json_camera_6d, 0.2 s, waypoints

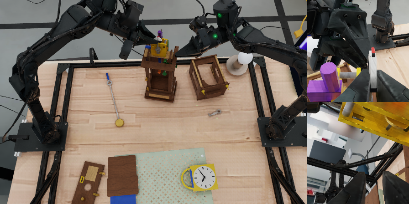R 85 -159 803, -92 40 2, 3 3 100, 13. L 3 -194 758, 92 31 24, -20 90 -39, 5. Camera 1009, -4 -41 -91
{"right": {"position": [0.085, -0.159, 0.803], "rotation": [-0.399, -0.916, 0.036, 0.029, 0.027, 0.999], "gripper": 0.013}, "left": {"position": [0.003, -0.194, 0.758], "rotation": [0.338, -0.314, -0.887, -0.201, 0.897, -0.394], "gripper": 0.005}}

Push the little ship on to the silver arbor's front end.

{"right": {"position": [0.085, -0.159, 0.804], "rotation": [-0.399, -0.917, 0.030, 0.024, 0.022, 0.999], "gripper": 0.012}, "left": {"position": [0.004, -0.199, 0.760], "rotation": [0.340, -0.307, -0.889, -0.194, 0.902, -0.386], "gripper": 0.000}}
